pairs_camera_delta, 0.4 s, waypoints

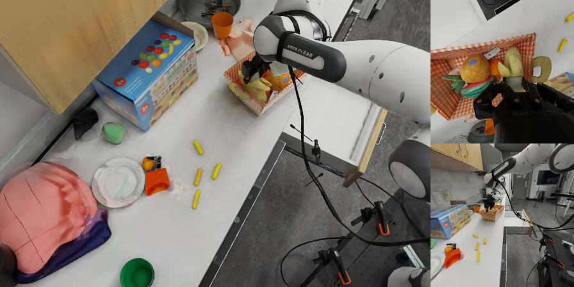R 120 -211 1009, -26 44 86, -82 37 -43, 45. Camera 906, 0 -45 -89

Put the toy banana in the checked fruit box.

position x=-4 y=+0 z=+6 rotation rx=+0.0 ry=-2.0 rz=-0.6 grip=-38
